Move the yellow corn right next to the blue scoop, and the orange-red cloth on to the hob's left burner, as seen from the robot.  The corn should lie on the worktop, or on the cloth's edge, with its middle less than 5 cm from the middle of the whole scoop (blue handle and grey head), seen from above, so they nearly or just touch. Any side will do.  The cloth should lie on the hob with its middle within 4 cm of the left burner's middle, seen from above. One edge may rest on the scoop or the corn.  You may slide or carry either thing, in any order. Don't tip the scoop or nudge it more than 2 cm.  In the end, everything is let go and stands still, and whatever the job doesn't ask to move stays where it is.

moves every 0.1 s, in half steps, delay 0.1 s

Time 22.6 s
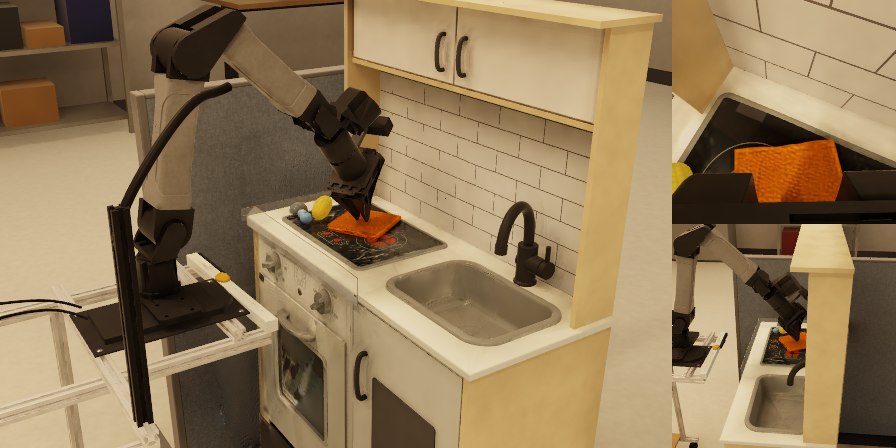C522 R511635591537577552584497446019

R458518523496474512500
R467512518496480512500
R475504516496484512500
R481498518497486510500
R480484517498486509500
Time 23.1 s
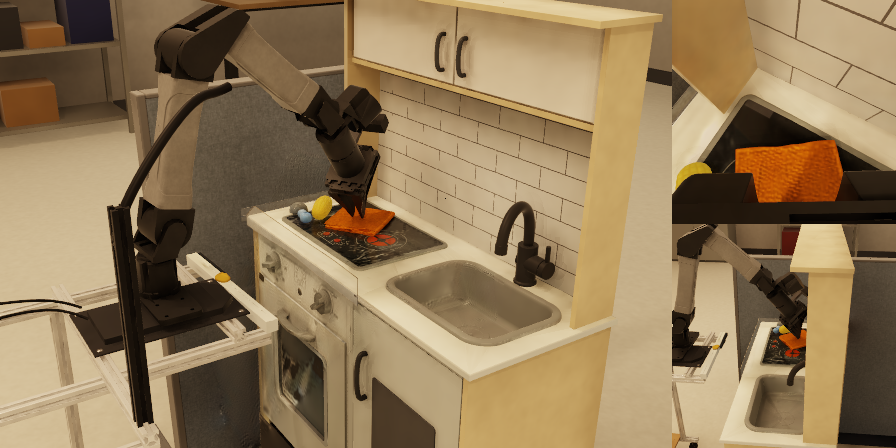C522 R510635595531579553588498452019

R481470516500486507500
R477456510501488506500
R474446508502488504500
R450436490503488502540
R431420475504488501540
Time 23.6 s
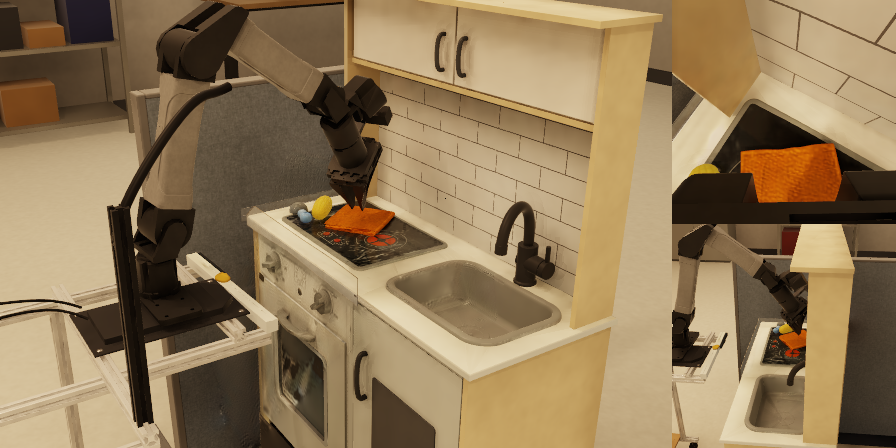C522 R509631595527581552588500453025

R413410462506488499540
R399424454504488501521
R405458456501488506508
R416484465497488508500
R440502480497490508500
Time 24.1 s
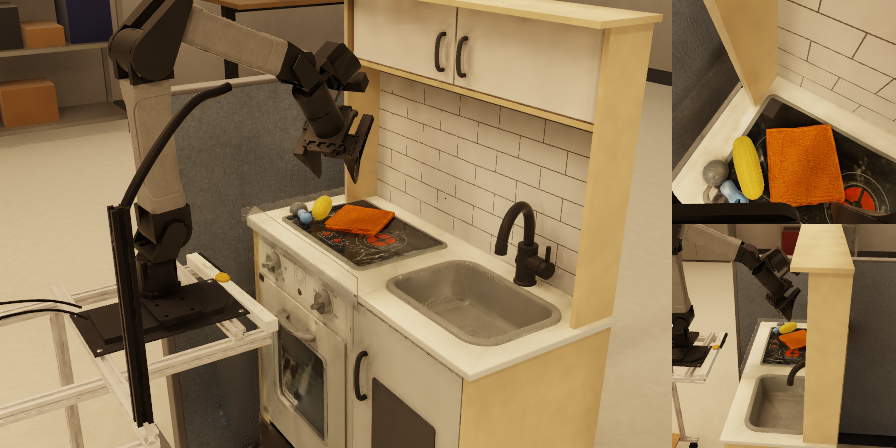C522 R499615588530578555589498454072

R454508491497490508500
R465508496499490504500
R471504498500490503500
R473504500500490503500
R473504500500490503500
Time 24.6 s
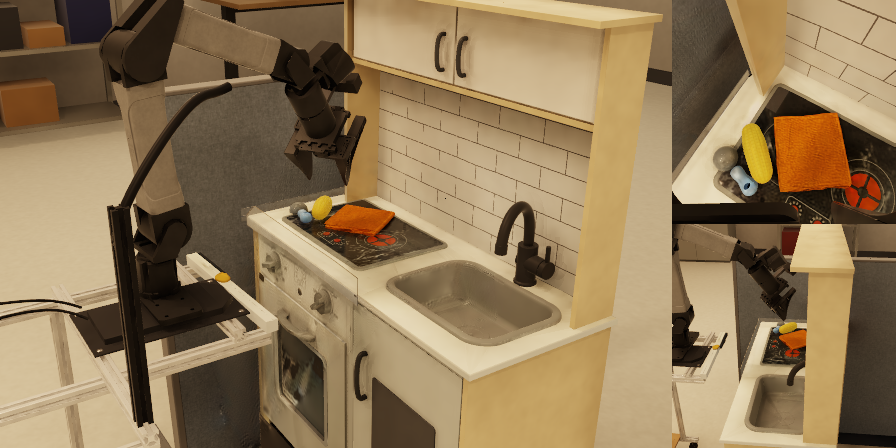C522 R496615586528580553589500454072

R477502500502492501500
R484498501502494501500
R493496502
hold
hold
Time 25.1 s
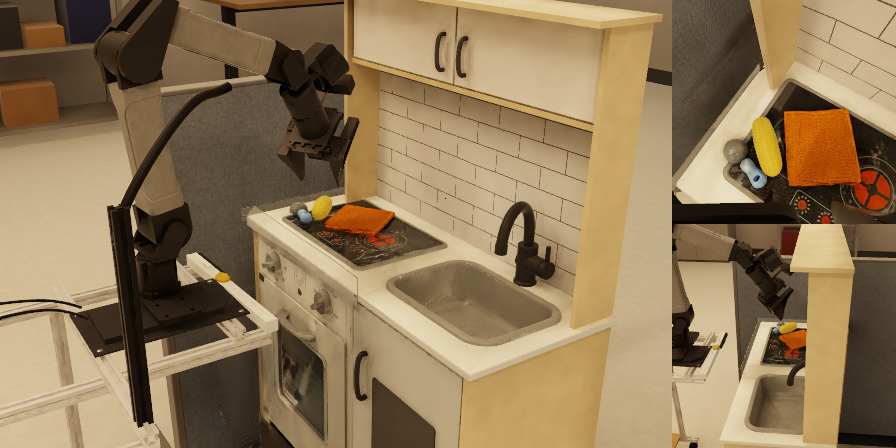C522 R493615586525580554590501457072

hold
hold
hold
hold
hold
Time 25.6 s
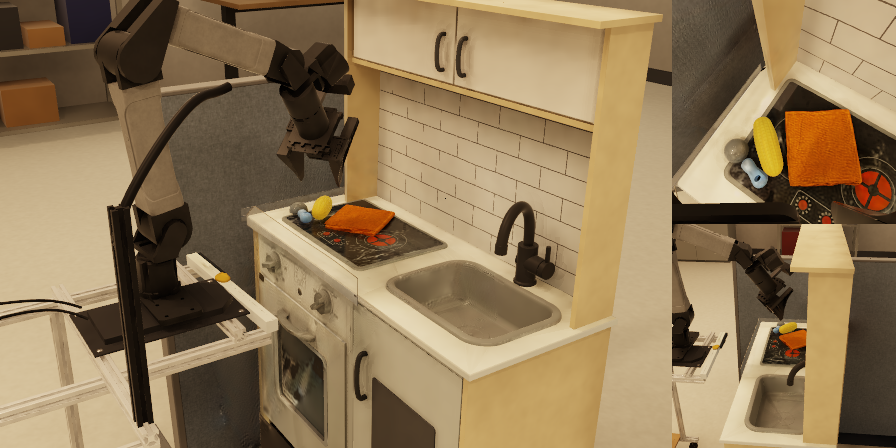C522 R493615586525580555591501458072

hold
hold
hold
hold
hold
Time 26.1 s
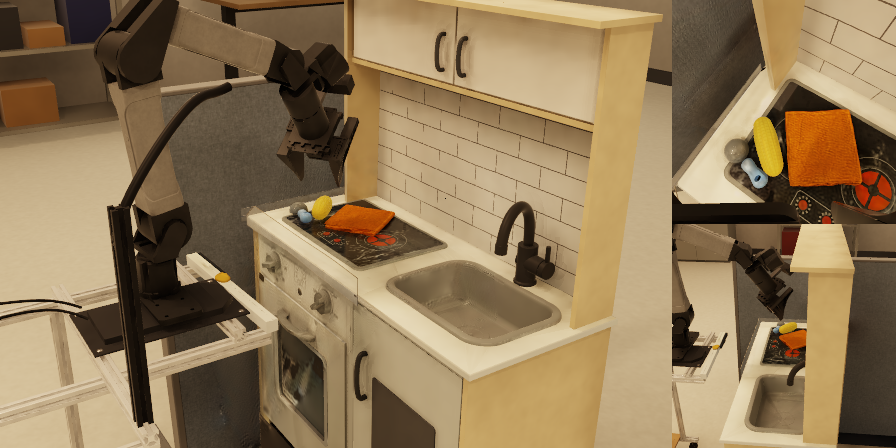C522 R493615586525580555591501458072

hold
hold
hold
hold
hold
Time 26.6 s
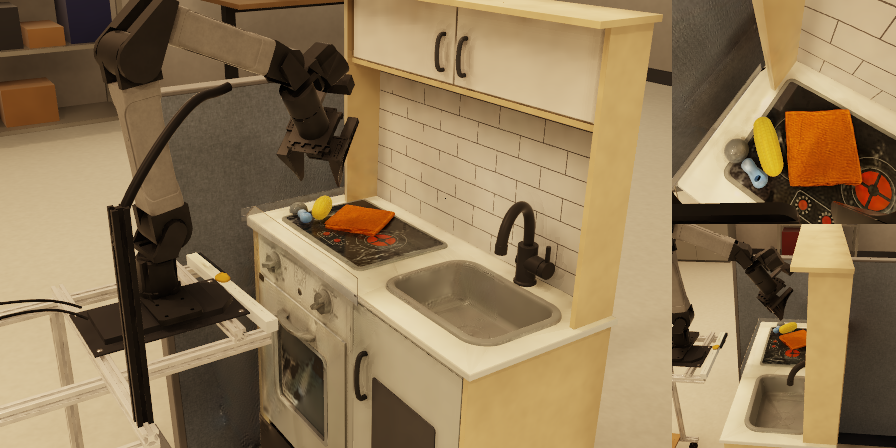C522 R493615586525580555591501458072

done
